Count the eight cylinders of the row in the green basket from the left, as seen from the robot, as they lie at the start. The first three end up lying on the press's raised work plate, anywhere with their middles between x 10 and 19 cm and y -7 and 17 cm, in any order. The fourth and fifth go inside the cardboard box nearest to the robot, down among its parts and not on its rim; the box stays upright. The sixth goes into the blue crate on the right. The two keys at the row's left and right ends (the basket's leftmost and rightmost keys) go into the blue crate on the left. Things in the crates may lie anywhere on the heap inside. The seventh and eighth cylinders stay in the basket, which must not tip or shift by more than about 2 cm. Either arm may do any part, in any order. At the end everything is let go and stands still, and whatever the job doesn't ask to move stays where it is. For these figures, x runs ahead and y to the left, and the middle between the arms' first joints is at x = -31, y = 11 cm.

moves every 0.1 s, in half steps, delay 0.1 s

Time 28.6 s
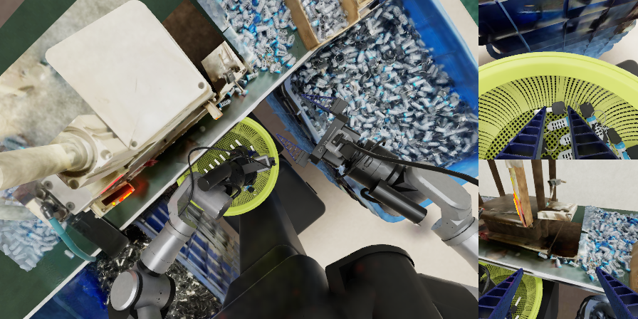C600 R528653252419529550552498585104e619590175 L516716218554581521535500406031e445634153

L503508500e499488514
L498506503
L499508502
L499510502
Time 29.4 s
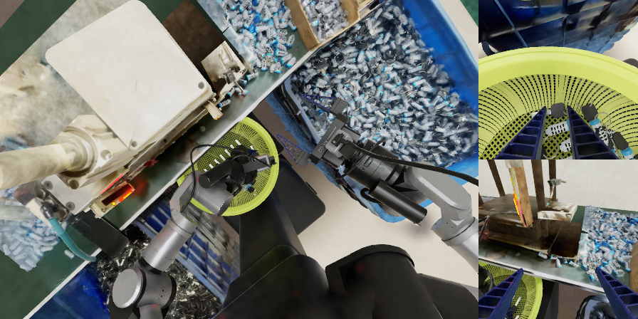C600 R528653252419529550552498585104e619590175 L516719218555581520534500406031e447633154

L495508504
L496506502
L500504503
L502506501
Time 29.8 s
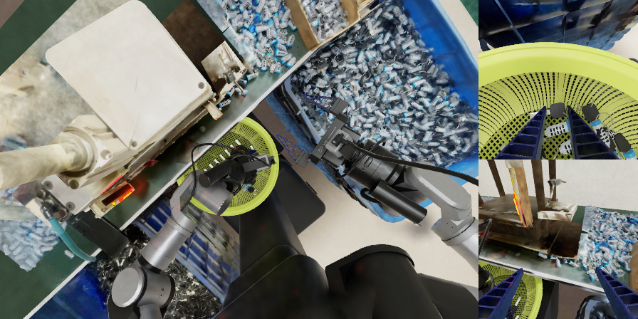C600 R528653252419529550552498585104e619590175 L516721218555581520534500406031e447633155

L502506501
L501506498
L500500500
hold
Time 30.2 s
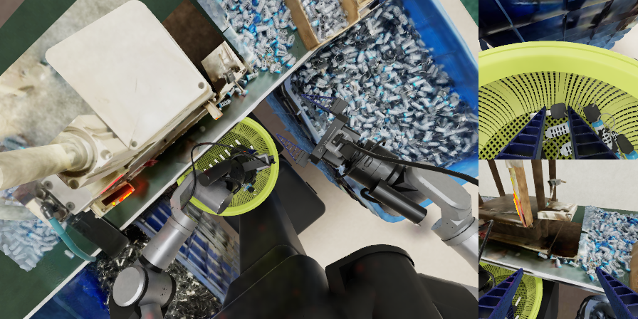C600 R528653252419529550552498585104e619590175 L516721218555581520534500406031e447633155

L500498500
L498498499
hold
L497500500500500500468
L497500500500500500469
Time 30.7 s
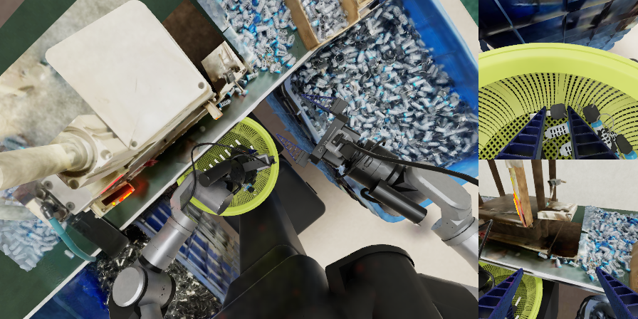C600 R528653252419529550552498585104e619590175 L516721218555581520534500406027e447633155

L497500500500500500479
L498500499500500500479
L500500500500500500479
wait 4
L496474495
L490448490
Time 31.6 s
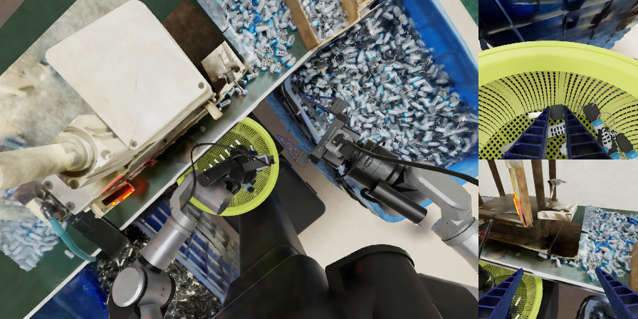C600 R528653252419529550552498585104e619590175 L516721218555581520535500406022e446632155

L478442483499492504490
L471450475495480509490
L462450458491476511490
L455444447491474511490
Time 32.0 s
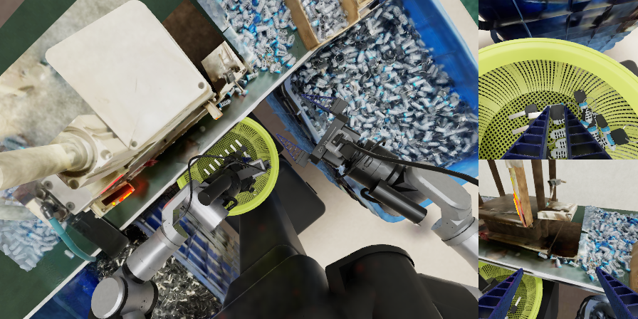C600 R528653252419529550552498585104e619590175 L509710211547585522547497412022e435629150

L445442447491472511490
L449442445491472511490
L449444445491472511490
L452442445491472511490
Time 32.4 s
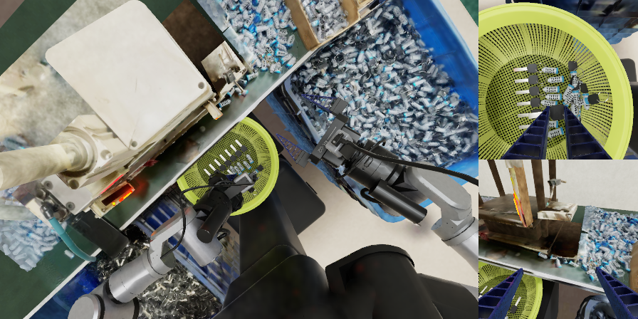C600 R528653252419529550552498585104e619590175 L497700202535590525564496423022e426626144

L446444446491470511490
L447444447491472511490
L446444446491472511490
L449444448491472511490
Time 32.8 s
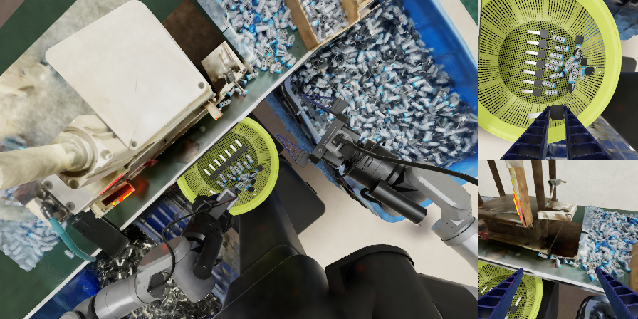C600 R528653252419529550552498585104e619590175 L486689190521595524580497440022e420622138

L456454459493476510490
L466462469494482508490
L481480485498492503490e486476505
L494492498e491482505
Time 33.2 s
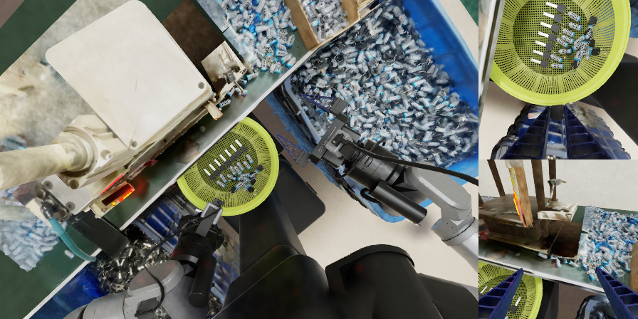C600 R528653252419529550552498585104e619590175 L477681182512597521589499454022e416619136

hold
hold
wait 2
L494506498500498500490e499500494
L473530489496494499490e492502468
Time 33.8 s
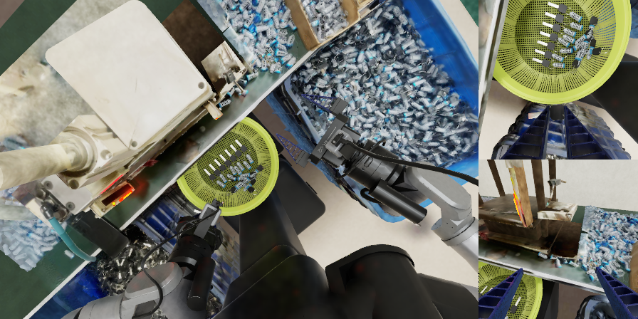C600 R528653252419529550552498585104e619590175 L477681181511597521589500454022e414617133

L444562472491492498490e482504431
L410592446486488499490e477498399
L386612412482486501490e480488376
L362622374481486505490e486476361
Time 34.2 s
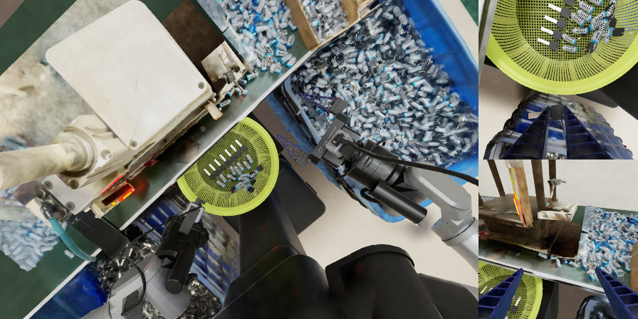C600 R528653252419529550552498585104e619590175 L460697172511598515591495460022e411614116

L347618332480490510490e494458357
L343604294477494513490e504442364
L352578270475500516490e510432382
L368548265475506516490e516428404
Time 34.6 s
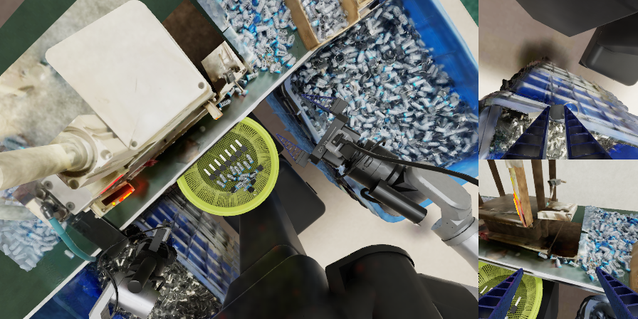C600 R528653252419529550552498585104e619590175 L432716140504600503593498463022e410606093

L392520286476508514490e516430427
L421502328480508510490e512444451
L455496395488506506490e508466473
L481498455495502504490e503488490
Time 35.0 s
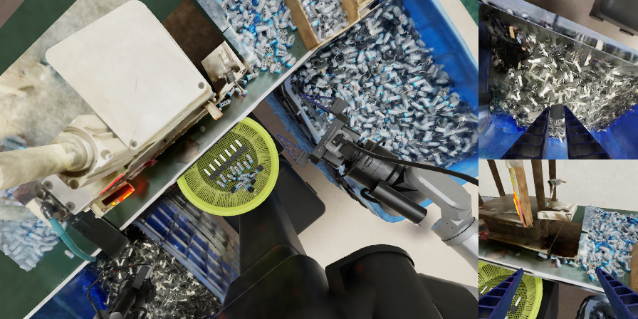C600 R528653252419529550552498585104e619590175 L412720101494599489591500458022e413594079

L499502492
hold
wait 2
L501504498498500499490e500504500
L501514496500496497490e500512503
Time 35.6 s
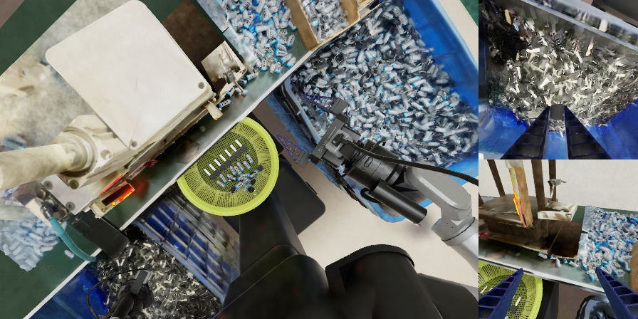C600 R528653252419529550552498585104e619590175 L411720098494599487590500457022e413593078

L498528493498492496490e501522506
L496542489499490494490e503534510
L495554491499488494490e504542511
L490560487499486494490e506550515
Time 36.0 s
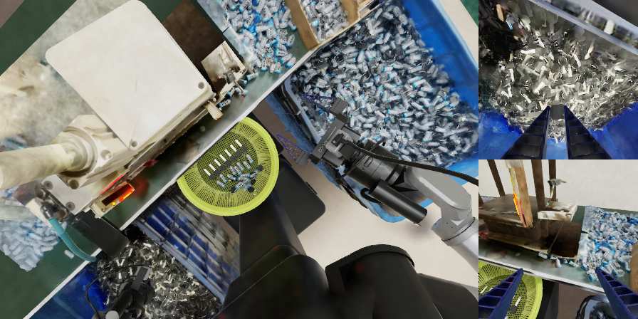C600 R528653252419529550552498585104e619590175 L411727097498599487593497463022e414598080

L492566491499484494490e508554519
L487568490500482497490e511558521
L487570497501482498490e514560524
L484568498503480500490e519558525
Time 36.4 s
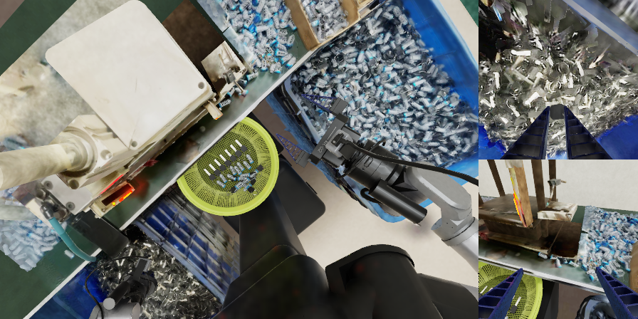C600 R528653252419529550552498585104e619590175 L410740095504599487596493474022e416609083

L484564498504480501490e520556526
L481558495504482505490e520552526
L482554494502484507490e523548526
L482546497504486505490e523544526
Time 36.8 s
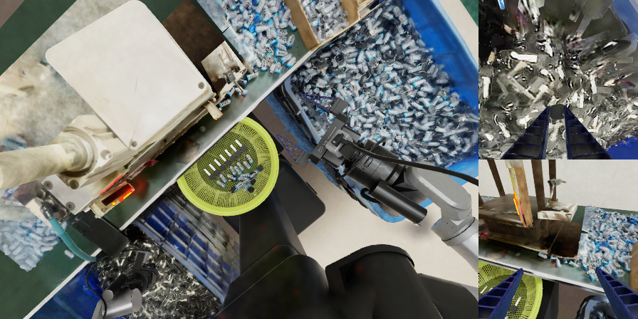C600 R528653252419529550552498585104e619590175 L407755095503600491599495488022e420621089

L482538497502486507490e522538524
L482530494500488507490e518530519
L490522497500492503490e515524517
L490510500e508512509
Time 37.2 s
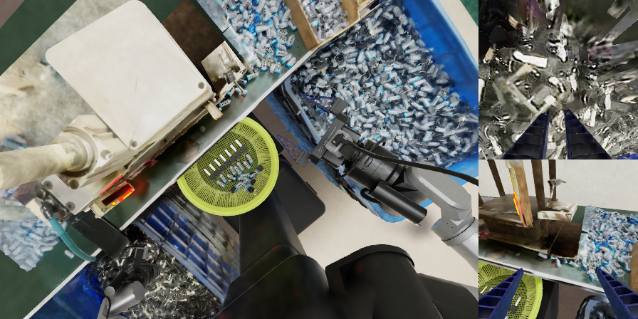C600 R528653252419529550552498585104e619590175 L405761095501600493600499495022e424627093

L493502500e503504502
hold
hold
hold
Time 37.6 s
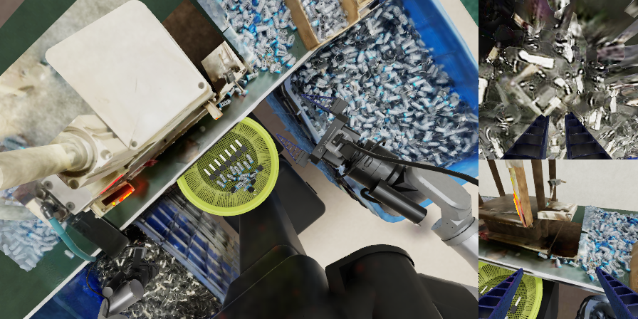C600 R528653252419529550552498585104e619590175 L404761095500600493600499496022e425629094

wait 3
L500500500500500503514
L500500500500500503508
L502500501500500500505
hold
hold
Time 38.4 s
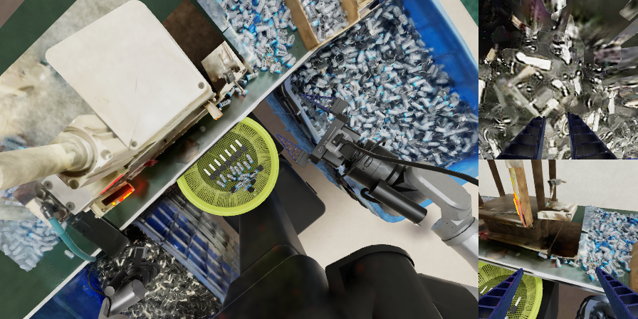C600 R528653252419529550552498585104e619590175 L404762095500600493600500496029e425629093

hold
L502478504
L504454505
L510426510501502498526
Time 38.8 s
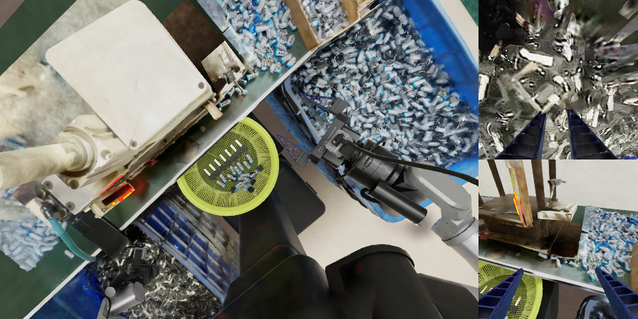C600 R528653252419529550552498585104e619590175 L404759094499600492600501497029e423625091

L517412518501502498526
L518404519501502498515
L520404520
L517418513
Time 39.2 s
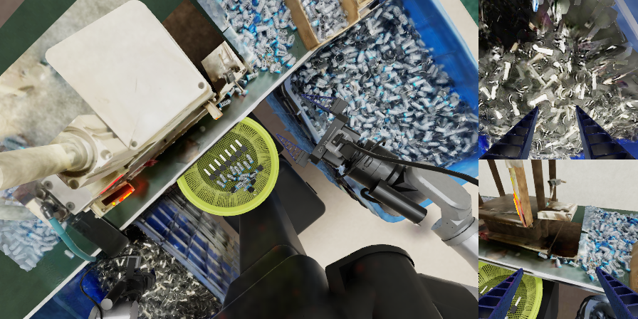C600 R528653252419529550552498585104e619590175 L405740097499600492600501497054e416609083

L516434512
L511466509
L503490502
hold
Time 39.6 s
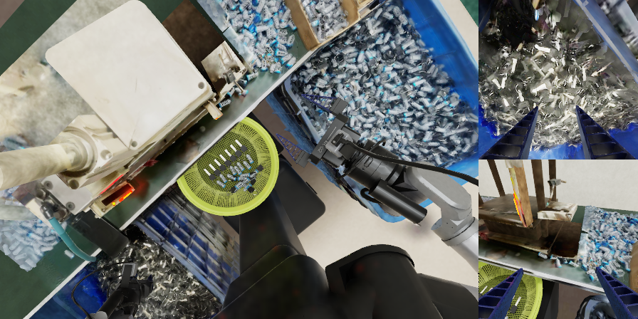C600 R528653252419529550552498585104e619590175 L407729098499600493600500496054e414599080

hold
R498502499500500500460
R498502499500500500460
R498502499500500500460
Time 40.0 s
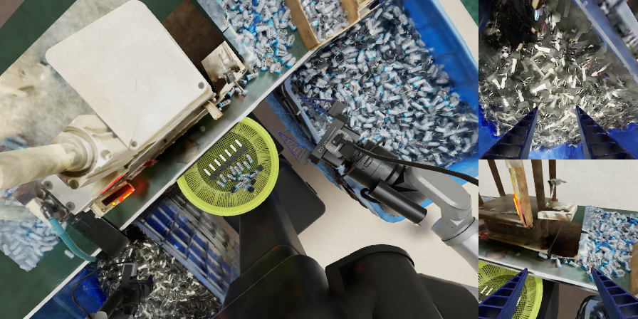C600 R528654252418529550552498585081e619590175 L407729098500600493600500496054e414599080

R500502500500500500460
R500502500500500500460
R500502500500500500474
R498500499500500500490
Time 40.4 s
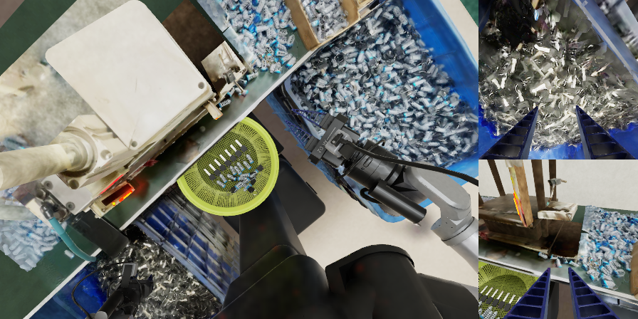C600 R528654252418529550552498585023e619590175 L407729098500600493600500496054e414599080

hold
hold
hold
R489500494503496500500e501502508
R459498484507480500500e506510532
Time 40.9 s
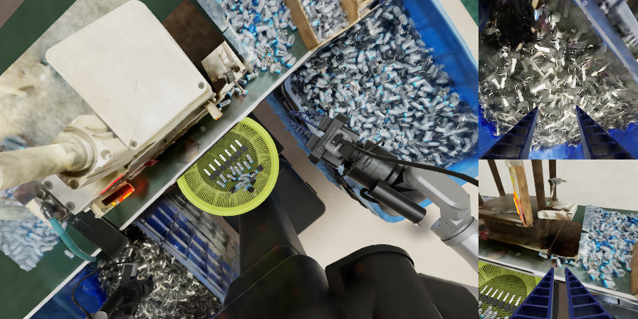C600 R527654252418529550552498585017e619591176 L407729098500600493600500496054e414599080

R423496466513460500500e508520569
R399496447522442497500e505524602
R391498429529428495500e496520626
R399506417536418490500e483512643
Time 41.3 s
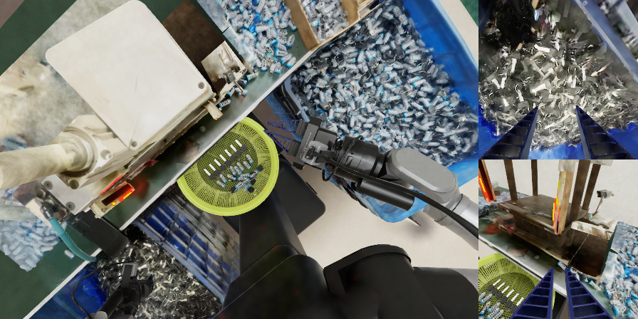C600 R511653243407525525522485596017e619594191 L407729098500600493600500496054e414599080

R423518416543412483500e470496651
R457530429551410476500e455474650
R490542457556414473500e445454637
R518548493559422470500e440436618
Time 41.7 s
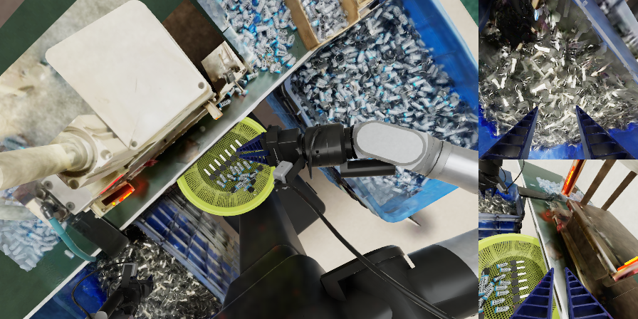C600 R498658227412540475458456579017e613591220 L407729098500600493600500496054e414599080

R540546531561434466500e439424592
R548536559558446467500e446422567
R548522572549458469500e455430546
R539508571538472476500e466444527
